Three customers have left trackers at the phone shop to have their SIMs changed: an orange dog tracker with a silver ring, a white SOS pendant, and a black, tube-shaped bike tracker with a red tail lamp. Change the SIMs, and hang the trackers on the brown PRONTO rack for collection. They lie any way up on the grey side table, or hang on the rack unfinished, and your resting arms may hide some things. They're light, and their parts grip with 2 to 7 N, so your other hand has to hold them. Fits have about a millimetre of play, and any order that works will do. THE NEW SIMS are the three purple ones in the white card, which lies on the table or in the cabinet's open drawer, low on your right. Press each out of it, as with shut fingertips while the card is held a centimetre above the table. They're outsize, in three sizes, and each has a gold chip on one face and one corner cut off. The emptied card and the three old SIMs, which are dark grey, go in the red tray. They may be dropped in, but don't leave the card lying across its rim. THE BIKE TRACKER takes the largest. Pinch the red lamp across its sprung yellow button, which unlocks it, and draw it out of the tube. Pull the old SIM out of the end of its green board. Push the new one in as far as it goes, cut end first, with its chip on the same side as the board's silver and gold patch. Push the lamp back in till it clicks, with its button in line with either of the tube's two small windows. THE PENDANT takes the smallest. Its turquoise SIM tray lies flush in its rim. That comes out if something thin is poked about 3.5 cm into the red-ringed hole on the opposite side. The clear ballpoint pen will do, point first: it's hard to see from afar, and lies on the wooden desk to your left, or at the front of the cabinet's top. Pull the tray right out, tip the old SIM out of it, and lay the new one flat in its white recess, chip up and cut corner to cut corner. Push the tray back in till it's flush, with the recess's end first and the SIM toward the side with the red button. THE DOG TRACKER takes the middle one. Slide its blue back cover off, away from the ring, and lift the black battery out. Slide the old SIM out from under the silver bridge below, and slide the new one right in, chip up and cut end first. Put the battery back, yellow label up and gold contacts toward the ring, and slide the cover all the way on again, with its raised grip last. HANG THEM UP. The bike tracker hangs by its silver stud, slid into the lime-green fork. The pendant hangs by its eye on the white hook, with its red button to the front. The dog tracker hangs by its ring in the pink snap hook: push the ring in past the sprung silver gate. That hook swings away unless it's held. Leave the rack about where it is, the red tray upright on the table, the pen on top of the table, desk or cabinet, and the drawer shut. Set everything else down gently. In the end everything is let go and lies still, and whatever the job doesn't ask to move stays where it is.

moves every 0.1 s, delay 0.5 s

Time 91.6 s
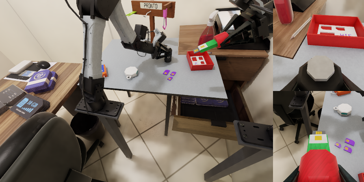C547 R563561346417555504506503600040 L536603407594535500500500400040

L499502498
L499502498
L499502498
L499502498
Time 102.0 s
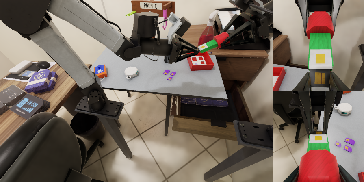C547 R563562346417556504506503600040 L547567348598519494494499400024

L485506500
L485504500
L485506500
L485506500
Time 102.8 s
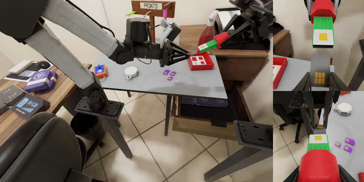C547 R563562346417556504506503600040 L540571349598521496496497400024

L500493498502501498500
L500492499503501497500
L500492500503501497500
L500493500502501498500
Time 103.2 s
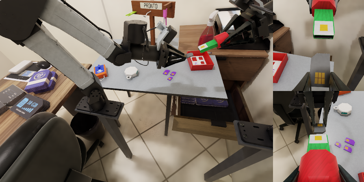C547 R563562346417556504506503600040 L537573349597522495496496400024

L500494500
L500494500
L500494500
L500494500
L500494500
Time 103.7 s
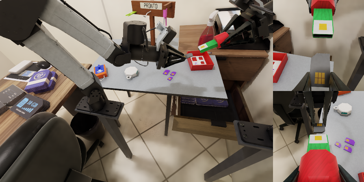C547 R563562346417556504506503600040 L537573349598522495496497400024

L500495499
L500497499
hold
hold
hold
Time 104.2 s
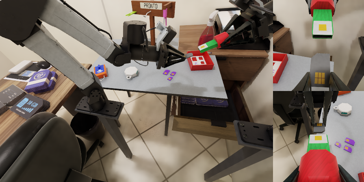C547 R563562346417555504506503600040 L537573349598521495496498400024

hold
L487486515500494502500
L475472528500489505500
L482473540501486504500
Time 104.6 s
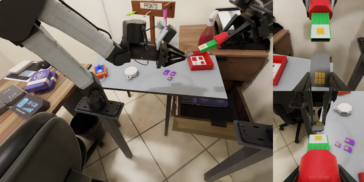C547 R563562346417555504506503600040 L537572348598520494495498400024

L497485543502485504500
L503510538499487509500
L509523537498487510500
L516521539499488507500
L522520542499487506500
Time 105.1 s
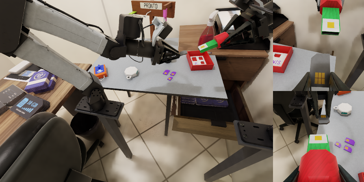C547 R563562346417555504506503600040 L531565355597526503504497400024

L515516533499489504500
L519517527499491504500
L525520523499492505500
L531524522498492506500
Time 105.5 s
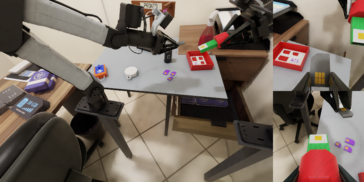C547 R563562346417555504506503600040 L534568364594533511513496401024

L530529521497490508500
L530530520497489508500
L529531522497488509500
L530533519496486509500
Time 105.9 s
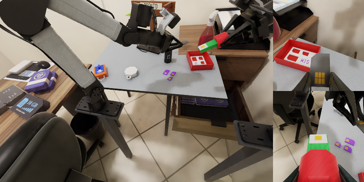C547 R563562346417555504506503600040 L540572373591537518521497402024

L531533516496485509500
L531533514497485509500
L531534512497485509500
L530534510498485509500
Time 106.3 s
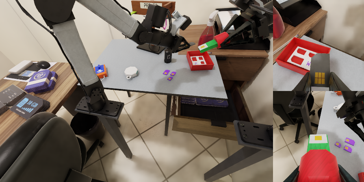C547 R563562346417555504506503600040 L551579380587544523527497404024

L528533507498486508500
L518526506499489506500
L510527507499491503500
L504529508499492502500
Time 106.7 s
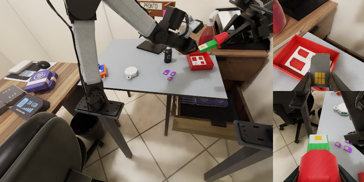C547 R563562346417555504506503600040 L562587384580552530537497407024

L503531506499493502500
L502530504499495503500
L503524503500495502500
L503520502500496501500
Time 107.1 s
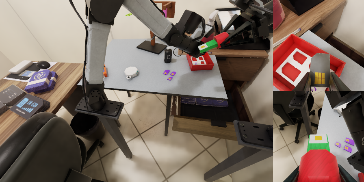C547 R563562346417555504506503600040 L572593385574557536545499411024

L502518501500496501500
L498517501499497502500
L495515501499497502500
L492514501499498502500
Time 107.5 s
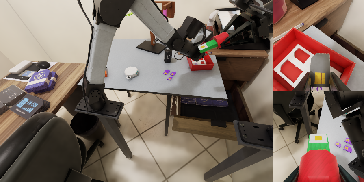C547 R563562346417555504506503600040 L573600387571558539548499412024

L492514501499498502500
L492515500499498502500
L492515499499498503500
L492516499499498503500
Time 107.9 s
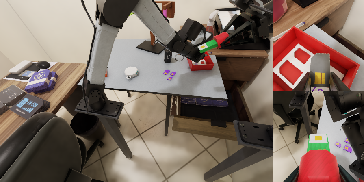C547 R563562346417555504506503600040 L573601388571558540549500413024

L492516499499498503500
L492516498499498503500
L493515498498498503500
L495512500499498502500
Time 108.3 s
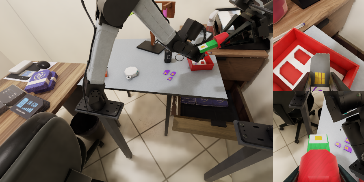C547 R563562346417555504506503600040 L573601388571558540549500413024

L497509501
L497508500
L498506500
hold
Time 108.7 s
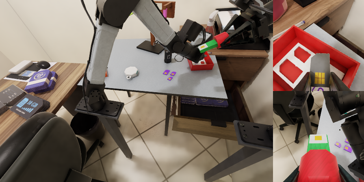C547 R563562346417555504506503600040 L573602388571558540549500413024

hold
hold
L500499500500500500520
L500499500500500500520
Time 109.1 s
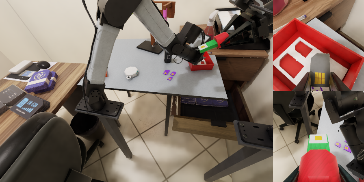C547 R563562346417555504506503600040 L571605388569560541551500414023

L500499500500500500511
hold
hold
hold
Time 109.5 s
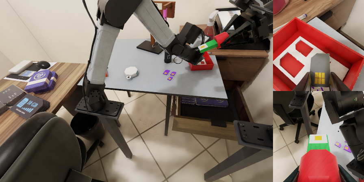C547 R563562346417555504506503600040 L571605388569560541551500414031

L488483495499499501500
L476467490499497502500
L465465488500493500500
L465462491503490494500
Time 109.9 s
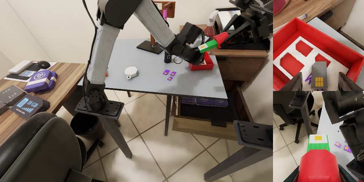C547 R563562346417555504506503600040 L571605388569560541551500414042

L465478491503489494500
L462491489502488497494
L461493490502488497494
L462489491502488496495
L462487492502487496500
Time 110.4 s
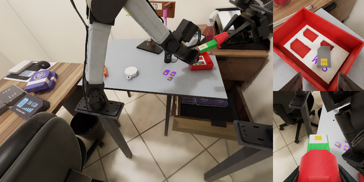C547 R563562346417555504506503600040 L562601385565563543555500416042

L461488491502487496500
L461489491503487495500
L461492492503486496500
L460495492502486497500
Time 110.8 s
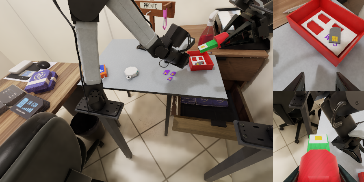C547 R563562346417555504506503600040 L549602381560563550564501423036

L459497492502486498500
L470496495502490498500
L481507500502492499500
L488517503501494499500
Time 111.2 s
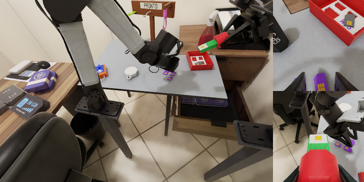C547 R563562346417555504506503600040 L535602377553562558573502431035

L490525502500495501500
L488527501500496503500
L491518501500497502500
L504501505501499499500
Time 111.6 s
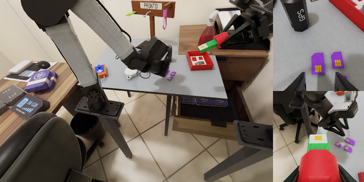C547 R563562346417555504506503600040 L523603375547561565580502440035

L516487508502500495500
L517485507502500495500
L515487506502501496500
L509492504
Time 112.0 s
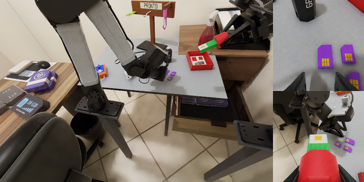C547 R563562346417556504506503600040 L521610375544560567583503444035

L507493503
L507493503
L507493503
L505494503
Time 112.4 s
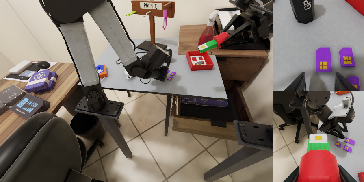C547 R563562346417556504506503600040 L523610376545559567583501444035

L503496502
L501498502
L502498501
L501498501
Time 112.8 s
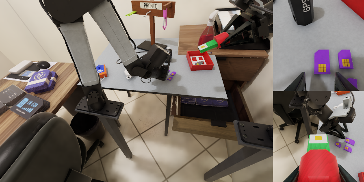C547 R563562346417556504506503600040 L524609376545559567583501444035

hold
hold
hold
L501506502
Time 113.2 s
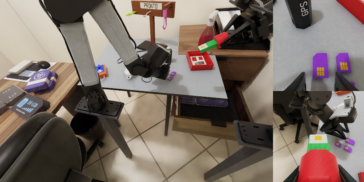C547 R563562346417556504506503600040 L524608377546558567582501443035

L503511503500499499500
L501517503
L499519502
L499512502
L499511501
L500511501
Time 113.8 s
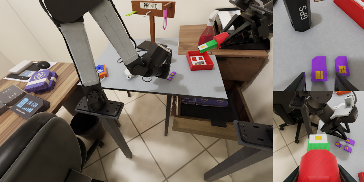C547 R563562346417556504506503600040 L526608377547556568582499443035

L500513501
L500514502
L500512501
L499509501
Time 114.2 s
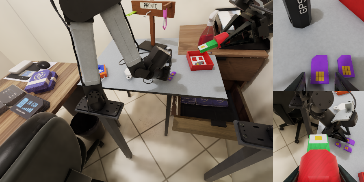C547 R563562346417556504506503600040 L526611378546557568583499444035

L498507500
L498505500
L498506499
L498506499
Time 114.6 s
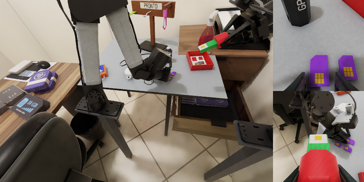C547 R563562346417556504506503600040 L527614379547557568583499444035

L498506499
L498504499
L498504499
L498504499
L498504499
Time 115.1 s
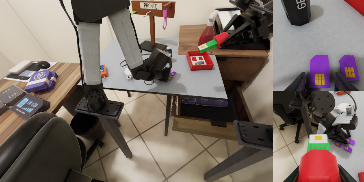C547 R563562346417556504506503600040 L527615379546557568583499444035

L498503499
L498503499
L498503499
L498503499
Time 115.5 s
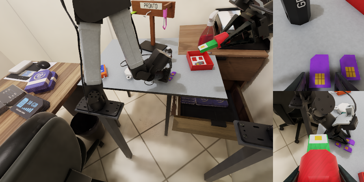C547 R563562346417556504506503600040 L527615379546557568583499444035

L498503499
L498503499
L498503499
L498503499500500501495
L498503499500500501495
L499502499499500501490
L500502498499500500490
L501502497499501500490
L501502497499501500490
L501502497499501500495
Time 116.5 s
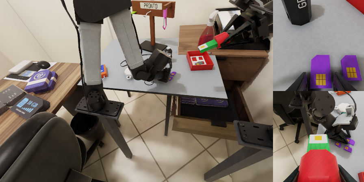C547 R563562346417556504506503600040 L526615380546556569583500445030

L501502497499501500495
L501502497499501500495
L501502497499501500505
L500502498
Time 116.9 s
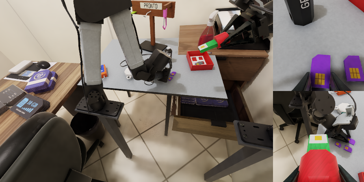C547 R563562346417556504506503600040 L526615380545556570584501445024

L500502498
L500502498
L500502498
L500502499
L500502499
L500502498
L500502498
L500502498
L500502498
L500502498
L503484494499502499500
L506466489499504499500
L508451488500504497500
L513439491502503493500
L510440498506505487500
L505446502508508484500
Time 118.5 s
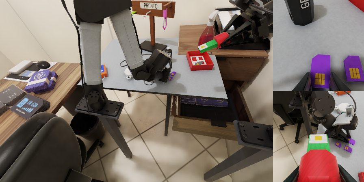C547 R563562346417556504506503600040 L526615380544557569584501445024

L501456495508514486500
L499463489508518489500
L505458486509520488500
L508456484509521487500
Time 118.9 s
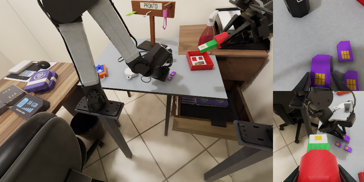C547 R563562346417556504506503600040 L524609375544565563580504440024

L508456484510522487500
L508457483510522487500
L507459482509522488500
L506460480509523488500
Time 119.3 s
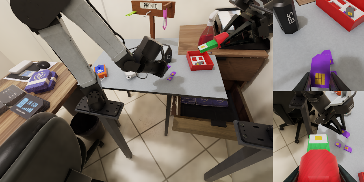C547 R563562346417556504506503600040 L524600370560557556570496429024

L505460480509523488500
L504461478509523488500
L508451479510523485500
L511442481511523483500
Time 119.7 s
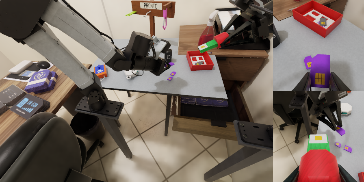C547 R563562346417556504506503600040 L526592364577548542552492415024

L512445481511523483500
L514446482511524482500
L516457483510519484500
L518468486509514486500
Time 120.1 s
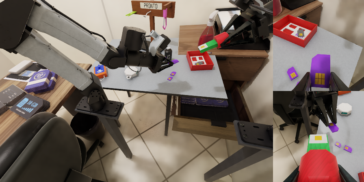C547 R563562346417556504506503600040 L528583358589540524530491405024

L517477490508509489500
L515478493507505490500
L514476494507504490500
L513474497507503490500
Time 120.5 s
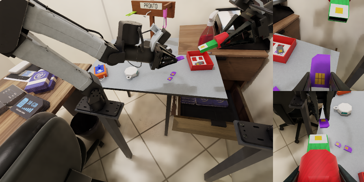C547 R563562346417556504506503600040 L531575351596529503505492400024

L511474499507501491500
L509474503507499492500
L507474508507497492500
L506476512507496492500
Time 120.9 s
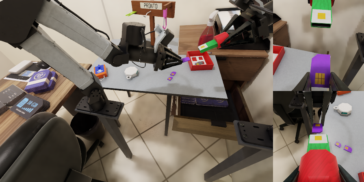C547 R563562346417556504506503600040 L535576347597525493495493400024

L505477511507496493500
L505475510507496492500
L505474509507496492500
L505474509507496492500
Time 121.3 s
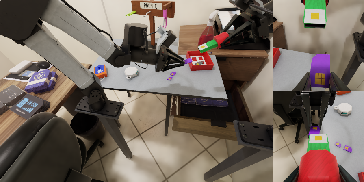C547 R563562346417556504506503600040 L536576346596525490492493401024

L505474509507496492500
L505474509507496492500
L504475508506497492500
L503481506505498494500
